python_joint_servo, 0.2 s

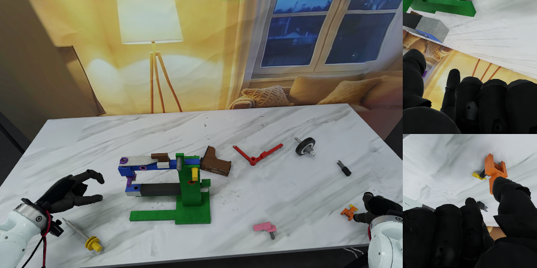R joints -125 -43 95 -107 -42 39 1, 358 -485 80, 52 14 -84, -53 83 -19, 31, tips 12 -124 204, 25 -151 201, -1 -111 118, 8 -116 107, 22 -114 97. L joints -73 33 100 -90 18 -23 14, 431 293 142, 16 -90 -40, 98 18 0, 40, tips -20 131 200, -8 170 194, -10 125 107, -2 127 93, 8 125 80. Camera 77 -4 704, 72 -1 -70, -4 -100 -2
right.servo_j([-2.182, -0.748, 1.657, -1.874, -0.726, 0.678, 0.014])
right.gripper.move(0.031)
right.move_thumb(0.012, -0.124, 0.204)
right.move_index(0.025, -0.151, 0.201)
right.move_middle(-0.001, -0.111, 0.118)
right.move_ring(0.008, -0.116, 0.107)
right.move_little(0.022, -0.114, 0.097)
left.servo_j([-1.272, 0.580, 1.738, -1.571, 0.316, -0.394, 0.240])
left.gripper.move(0.040)
left.move_thumb(-0.020, 0.131, 0.200)
left.move_index(-0.008, 0.170, 0.194)
left.move_middle(-0.010, 0.125, 0.107)
left.move_ring(-0.002, 0.127, 0.093)
left.move_little(0.008, 0.125, 0.080)

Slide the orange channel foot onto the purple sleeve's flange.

right.servo_j([-2.097, -0.769, 1.587, -1.799, -0.740, 0.666, 0.000])
right.gripper.move(0.033)
left.gripper.move(0.043)
